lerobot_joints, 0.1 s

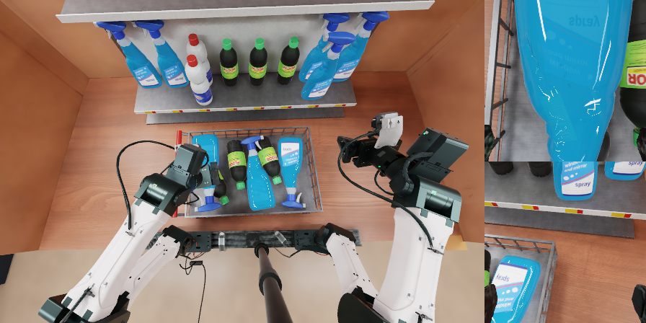R joints -24 56 60 -46 -28 -19, 287 -292 289, 78 16 -60, 16 -99 -6, 92. L joints -26 60 51 -57 -7 -31, 224 168 174, 41 -6 -91, 10 -99 12, 93. Camera 64 27 792, 30 1 -95, -2 -100 -1
{"right_j1.pos": -23.8, "right_j2.pos": 56.2, "right_j3.pos": 59.9, "right_j4.pos": -46.5, "right_j5.pos": -27.7, "right_j6.pos": -19.2, "right_grip.pos": 99, "left_j1.pos": -25.7, "left_j2.pos": 59.5, "left_j3.pos": 50.8, "left_j4.pos": -57.1, "left_j5.pos": -7.5, "left_j6.pos": -31.1, "left_grip.pos": 100}

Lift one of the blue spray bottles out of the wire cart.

{"right_j1.pos": -24.5, "right_j2.pos": 53.3, "right_j3.pos": 62.5, "right_j4.pos": -48.7, "right_j5.pos": -27.5, "right_j6.pos": -20.4, "right_grip.pos": 100, "left_j1.pos": -26.1, "left_j2.pos": 59.8, "left_j3.pos": 52.3, "left_j4.pos": -57.4, "left_j5.pos": -7.2, "left_j6.pos": -31.6, "left_grip.pos": 100}
